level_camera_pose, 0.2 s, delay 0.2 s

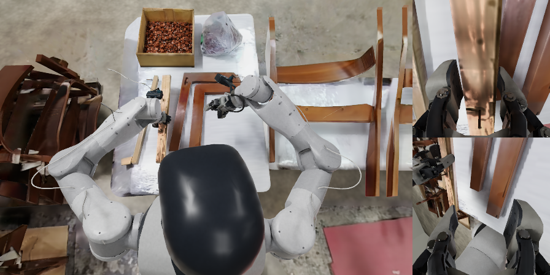R 37 933 496, -61 79 9, 79 60 7, 61. L -180 1050 502, 12 96 25, 99 -13 0, 44. Camera 1140, 1 93 37, 100 -2 0
R509733374439579509579560507061 L455763375512596525599487500044

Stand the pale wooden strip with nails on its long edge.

R501734371429571503571570505060 L464754366531591527595468502000
